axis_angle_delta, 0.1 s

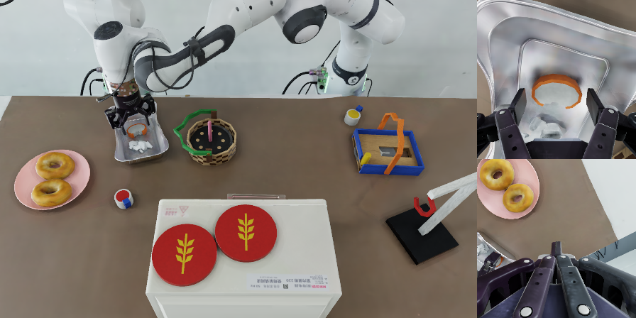R 343 -608 326, 0 0 -100, -50 -87 0, 0. L 294 -316 15, 1 0 -100, -52 86 0, 73. Camera 1059 -40 887, -59 4 -80, 2 100 3

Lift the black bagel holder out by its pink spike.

right position: 0.0 0.0 0.0
left position: 0.1 0.3 2.7; rotation: 0.18 -0.98 0.01 0.4; gripper: 7.2
